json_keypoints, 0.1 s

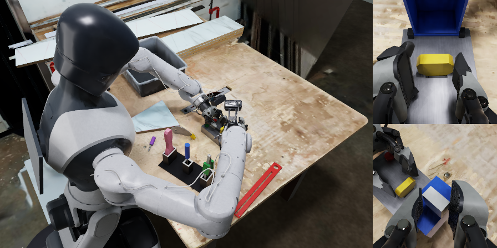R 558 -105 155, 58 67 -48, 79 -61 9, 27. L 545 -37 69, 16 -93 -33, -98 -17 0, 37. Camera -51 -719 1037, 35 59 -73, 86 -51 0
{"right": {"points": [489.3, -185.0, 211.9, 539.8, -90.7, 152.6, 576.8, -119.5, 157.1]}, "left": {"points": [525.4, 74.4, 109.2, 517.3, -42.0, 69.4, 573.0, -32.1, 69.4]}}

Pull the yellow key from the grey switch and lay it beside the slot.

{"right": {"points": [489.4, -185.0, 211.9, 542.4, -92.7, 152.9, 574.2, -117.4, 156.7]}, "left": {"points": [524.9, 75.2, 128.8, 534.4, -37.9, 88.4, 554.1, -34.4, 88.3]}}
